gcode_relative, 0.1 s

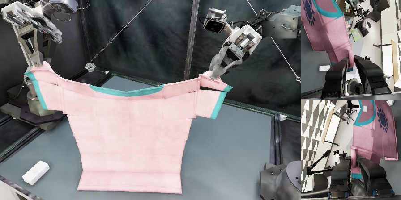R -20 -171 354, -84 39 -38, 52 37 -77, 11. L -169 195 370, -47 -62 -63, -74 -10 66, 11. Camera -472 -222 588, 74 34 -57, 43 -90 2

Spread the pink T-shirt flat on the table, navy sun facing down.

T1 G91 G1 X2.6 Y1.2 Z-2.0 A0.0 B0.0 C0.0 S0.0
T2 G91 G1 X2.0 Y1.5 Z-2.4 A0.3 B0.2 C-0.2 S0.0
